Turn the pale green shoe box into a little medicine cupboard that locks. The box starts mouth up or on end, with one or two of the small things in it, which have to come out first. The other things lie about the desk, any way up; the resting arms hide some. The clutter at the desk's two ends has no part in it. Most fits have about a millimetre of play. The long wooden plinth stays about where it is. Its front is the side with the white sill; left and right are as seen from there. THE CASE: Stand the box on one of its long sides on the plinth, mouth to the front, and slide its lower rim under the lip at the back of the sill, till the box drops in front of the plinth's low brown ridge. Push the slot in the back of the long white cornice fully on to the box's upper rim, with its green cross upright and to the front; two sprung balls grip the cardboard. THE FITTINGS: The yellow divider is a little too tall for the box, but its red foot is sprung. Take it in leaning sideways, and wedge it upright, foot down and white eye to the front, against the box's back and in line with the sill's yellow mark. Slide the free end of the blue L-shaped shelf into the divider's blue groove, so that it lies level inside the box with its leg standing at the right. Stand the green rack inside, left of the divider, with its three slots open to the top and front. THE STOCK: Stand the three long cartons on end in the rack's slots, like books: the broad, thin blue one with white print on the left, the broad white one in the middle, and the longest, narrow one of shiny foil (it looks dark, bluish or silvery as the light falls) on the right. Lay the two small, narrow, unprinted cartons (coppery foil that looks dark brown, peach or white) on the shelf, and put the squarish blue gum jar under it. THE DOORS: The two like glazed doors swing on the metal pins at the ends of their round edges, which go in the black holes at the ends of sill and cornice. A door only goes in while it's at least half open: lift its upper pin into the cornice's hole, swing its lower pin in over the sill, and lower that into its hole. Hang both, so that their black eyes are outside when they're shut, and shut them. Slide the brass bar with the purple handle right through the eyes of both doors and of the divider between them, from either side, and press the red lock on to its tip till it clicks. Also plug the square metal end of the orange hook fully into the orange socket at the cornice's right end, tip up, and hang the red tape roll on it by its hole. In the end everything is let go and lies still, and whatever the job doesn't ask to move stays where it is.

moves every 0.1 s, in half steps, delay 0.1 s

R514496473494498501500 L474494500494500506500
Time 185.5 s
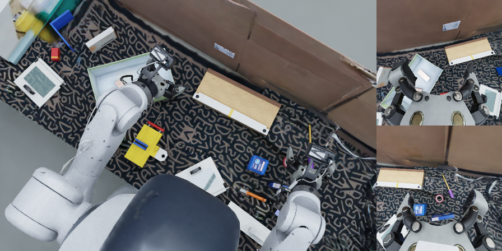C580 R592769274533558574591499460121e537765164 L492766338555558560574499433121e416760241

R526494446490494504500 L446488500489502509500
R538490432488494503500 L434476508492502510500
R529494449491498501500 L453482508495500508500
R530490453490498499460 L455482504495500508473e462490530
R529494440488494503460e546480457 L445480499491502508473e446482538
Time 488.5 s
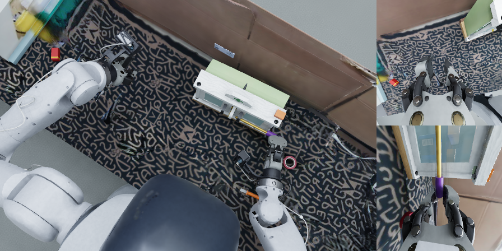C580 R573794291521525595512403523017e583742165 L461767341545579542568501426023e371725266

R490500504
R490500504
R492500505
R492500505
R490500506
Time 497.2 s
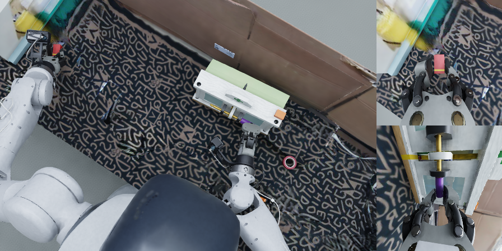C580 R553794301521525595512403523017e575751177 L391799368503560580599511488025e371732246

L545492474512516509490
L547492473512516509490
L557484474520522513490
L546496476511516507490
L541496475514516508490
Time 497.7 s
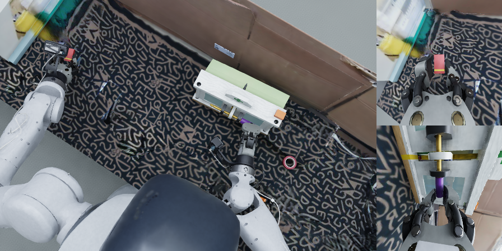C580 R553794301521525595512403523017e575751177 L402796362510550586595520477025e370731240

L556488472522522512490
L541500475511514507490
L541498475512514509490
L555490471522522512490
L568500462522526512490
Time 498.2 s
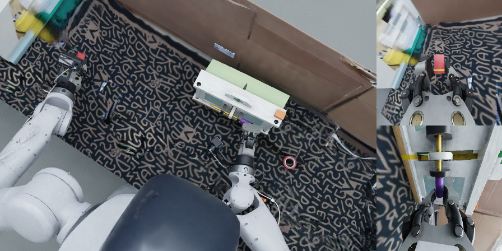C580 R553794301521525595512403523017e575751177 L414793357521535591587535466025e370731238

L562502464521524515490
L563502465523526514490
L567498468523526514490
L567502468524526516490
L569502467526526515490
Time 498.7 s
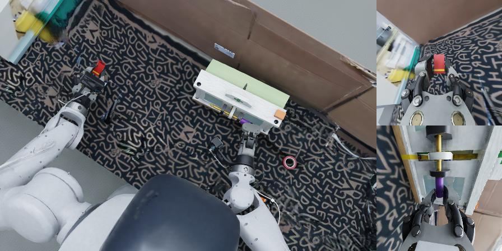C580 R553794301521525595512403523017e575751177 L431791349538519590572555458025e371732238

L566506466523526514490
L568506465523526514490
L539504480512514509490
L541504482511514507490
L557502474521522511490
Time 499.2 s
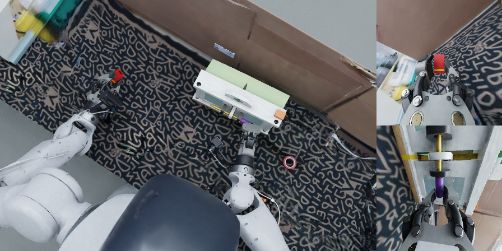C580 R553794301521525595512403523017e575751177 L445792342553509584557570457025e373735241

L544504480514516508490
L542506481512514509490
L560504475520520513490
L546506479514516508490
L545504481513514506490
